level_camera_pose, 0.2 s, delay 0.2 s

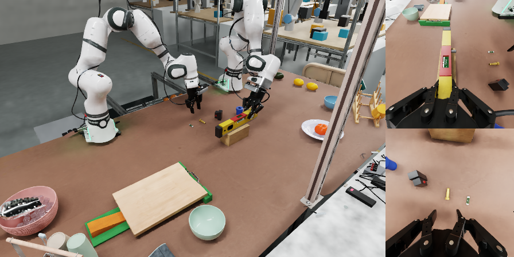R 8 783 1407, 13 99 -6, -64 4 -77, 58. L 296 739 1255, -44 82 -36, -62 2 78, 33. Camera 857, -1 55 84, 100 1 0
R502696602513599494436504423058 L574685564456582464438502578033

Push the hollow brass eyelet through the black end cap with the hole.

R503696602512598488432500427059 L574685564456582464438502578000
